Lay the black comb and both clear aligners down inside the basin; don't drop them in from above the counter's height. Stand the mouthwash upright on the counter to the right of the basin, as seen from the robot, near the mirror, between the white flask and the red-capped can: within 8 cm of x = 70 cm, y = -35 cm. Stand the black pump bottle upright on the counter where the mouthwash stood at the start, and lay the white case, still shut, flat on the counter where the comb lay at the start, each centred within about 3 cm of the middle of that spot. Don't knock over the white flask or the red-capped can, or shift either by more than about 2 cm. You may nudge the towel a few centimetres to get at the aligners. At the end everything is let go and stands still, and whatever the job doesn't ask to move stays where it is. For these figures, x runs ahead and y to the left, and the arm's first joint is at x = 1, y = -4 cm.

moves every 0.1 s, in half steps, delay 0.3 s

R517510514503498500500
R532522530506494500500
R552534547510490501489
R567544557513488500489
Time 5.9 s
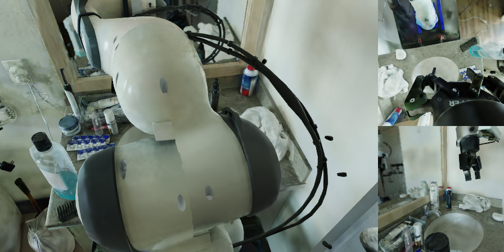C548 R467642389494597478400494502089e499569288

R570546559513488500491
R572546560514488499493
R572546560514486499493
R572546560514486499494
R552532544510490498500
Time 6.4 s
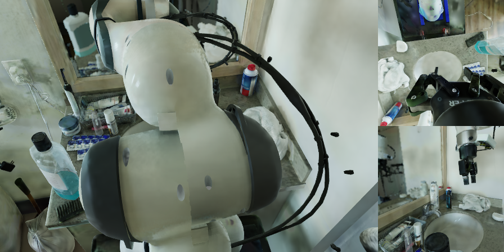C548 R476648397494598483400493497078e499569291

R552532544510490498492
R555534549513488497492
R566538558514486499494
R553530542510490498500
R556534545510490498493
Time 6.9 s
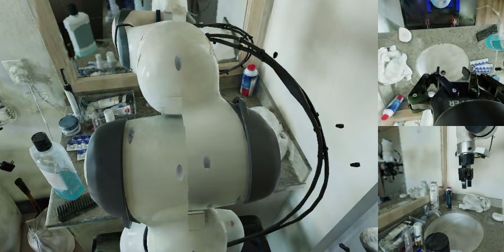C548 R486655407494599490401493491066e500568295

R557536550513488497493
R566540558513486497493
R553532542510490498500
R556532545510490498493
R558534552513488497493
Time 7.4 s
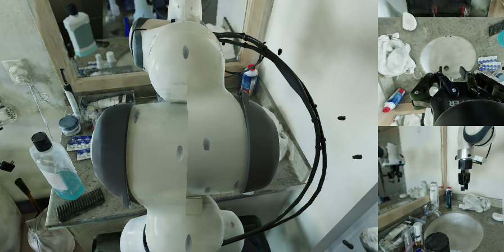C548 R496662415494600497401494485056e500568300

R566538558514486496493
R552530544510490498500
R555534546510490498493
R557534553511488499493
R565538562514486499494
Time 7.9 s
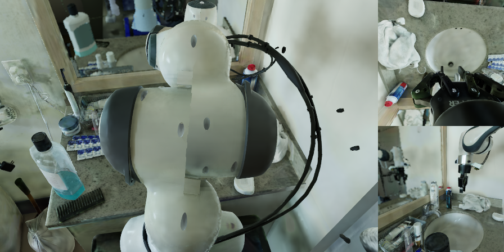C548 R506668424494600503402495479049e501568306

R550528550510490501500
R547532553510492501494
R548536558510490501494
R554542566512490502494
R543534554507492501500
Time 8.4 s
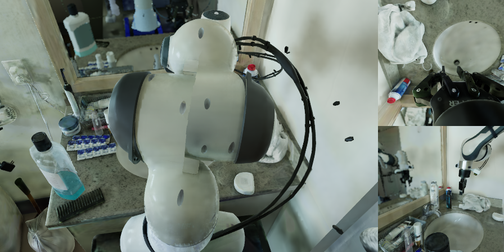C548 R516675431495599509404498473041e502569313

R542542556507494501500
R539550559507494501500
R541560566507494501500
R534546552506494500500
R532552553
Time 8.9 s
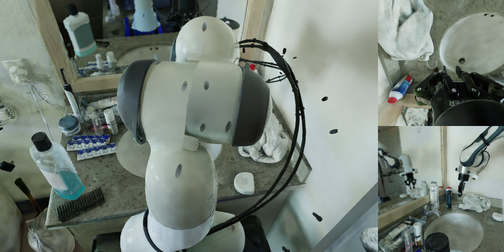C548 R523683438494599513405499468035e503571322

R526550550
R523550551
R521546546
R519538540
R516530537
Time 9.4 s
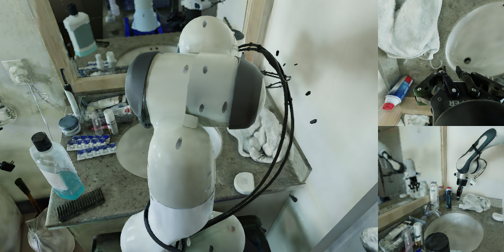C548 R528693445494599515406500466035e503574333

R513522532
R511516530
R508514528
R508514528
R507514526
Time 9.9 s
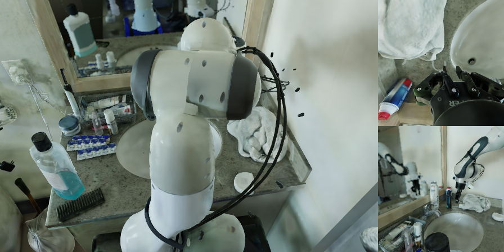C548 R531701449495599514406500466035e504578340

R507514526
R506510524
R506504521
R505500519
R504496517
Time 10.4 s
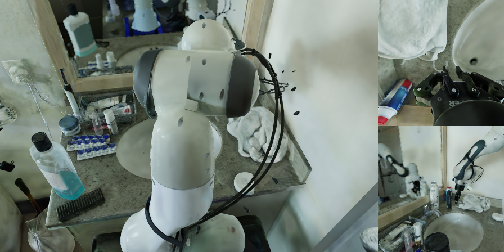C548 R531704451495599514406500466035e504579343

R503496515
R503498513
R501500508
R500500506
hold
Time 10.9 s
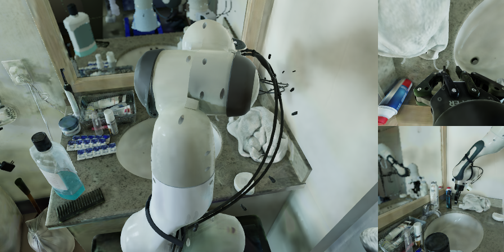C548 R532704452494599515406500466035e504580345

hold
hold
hold
hold
R500516500503498503500
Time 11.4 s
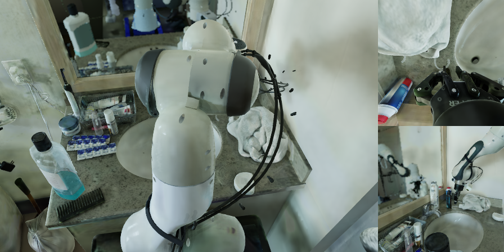C548 R532704453494599516406500465035e504581345

R499528502507496504500
R500538500507494504500
R501534496506496502500
R500530494504496501500
R497524495504496501500
R495520493504496501500
R495520493504496501500
